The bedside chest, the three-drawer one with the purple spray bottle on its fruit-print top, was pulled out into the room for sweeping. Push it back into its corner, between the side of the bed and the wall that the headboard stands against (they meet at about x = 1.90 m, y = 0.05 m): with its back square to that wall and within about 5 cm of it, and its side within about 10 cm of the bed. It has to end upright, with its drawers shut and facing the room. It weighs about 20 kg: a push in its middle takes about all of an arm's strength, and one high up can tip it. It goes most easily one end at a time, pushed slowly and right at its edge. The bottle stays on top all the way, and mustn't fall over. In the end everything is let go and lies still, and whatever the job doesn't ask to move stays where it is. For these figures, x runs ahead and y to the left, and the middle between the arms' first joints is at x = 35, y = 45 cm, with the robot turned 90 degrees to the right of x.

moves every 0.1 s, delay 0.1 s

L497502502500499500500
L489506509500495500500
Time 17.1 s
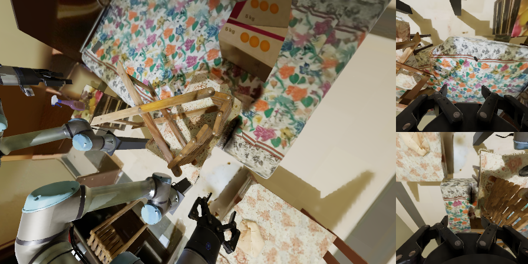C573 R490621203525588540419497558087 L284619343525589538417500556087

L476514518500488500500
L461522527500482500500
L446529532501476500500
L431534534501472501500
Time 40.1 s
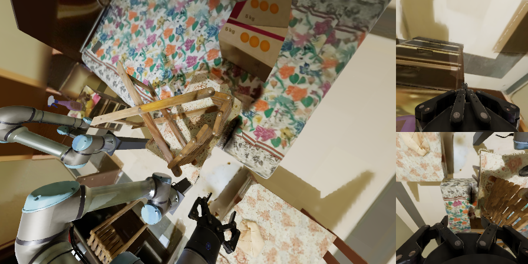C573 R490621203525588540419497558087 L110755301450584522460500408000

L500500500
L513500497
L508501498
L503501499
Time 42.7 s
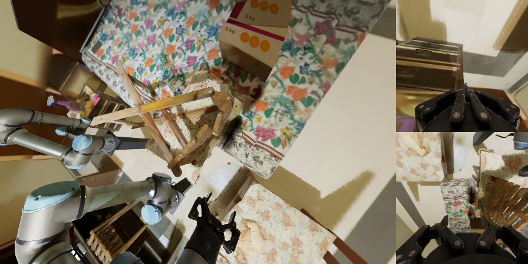C573 R490621203525588540419497558087 L106756300451584523456500410000

L500500500
L514502497
L510502498
L504503498
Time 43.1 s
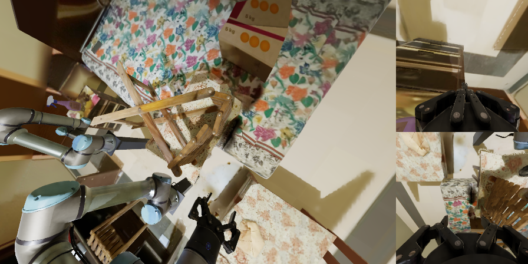C573 R490621203525588540419497558087 L107756300451584524456500410000

L500501500
hold
L495499501501500501500
L489497503
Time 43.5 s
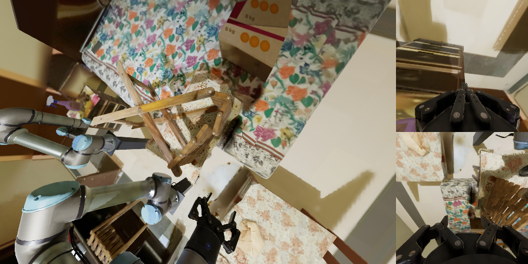C573 R490621203525588540419497558087 L107756300451584524456500410000

L487497503
L488498503500501500500
L487495504500503501500
L487494504501503501500
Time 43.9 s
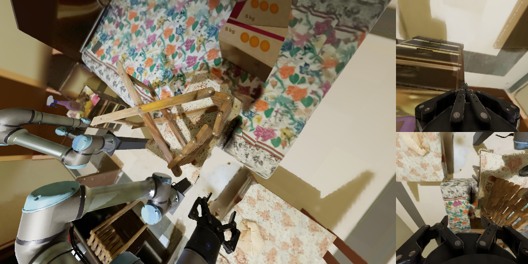C573 R490621203525588540419497558087 L103756301451584524456500410000

L485492505501503502500
L483491506501502502500
L481491506501503502500
L500500500500500500500
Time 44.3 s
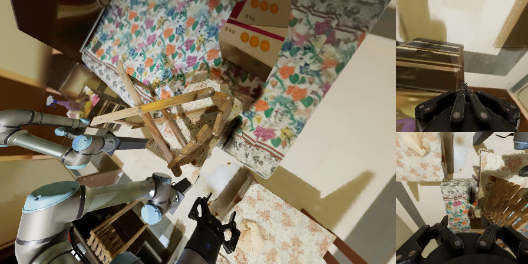C573 R490621203525588540419497558087 L102757301452584525453500412000

L500500500
L508498500
L506498500
L503500500
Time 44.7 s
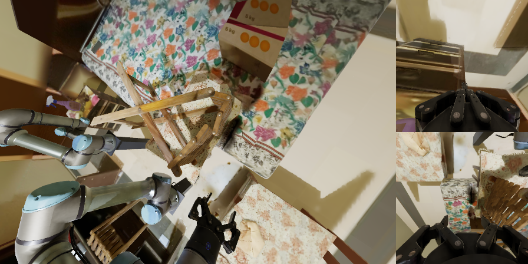C573 R490621203525588540419497558087 L103757301452584525454500411000

hold
hold
L494497500501501501500
L489494501
L485493501501501502500
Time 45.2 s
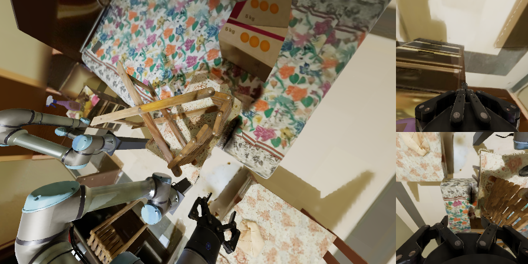C573 R490621203525588540419497558087 L102756301452584526453500412000

L490495501
L490494502501502501500
L486493505501503501500
L484491506501503501500
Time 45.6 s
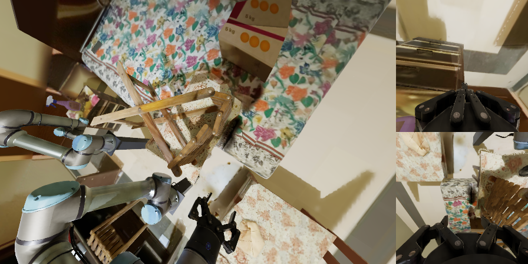C573 R490621203525588540419497558087 L100756301453584527452500412000

L482490507501503502500
L500500500500500500500
L500500500
L506499499
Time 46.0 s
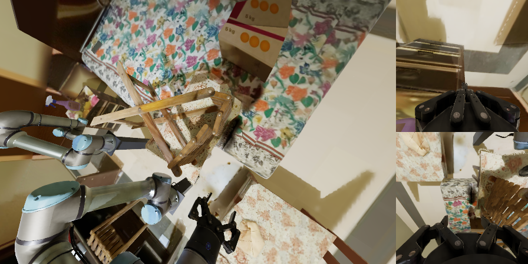C573 R490621203525588540419497558087 L098757301454584527450500414000

L507498499
L503498500
L499498501
L494495501501500502500
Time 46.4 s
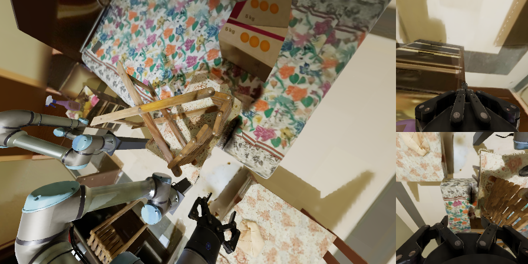C573 R490621203525588540419497558087 L100757301454585527451500413000

L489492502502500503500
L485490502502500503500
L485492503501502502500
L484492505501503501500
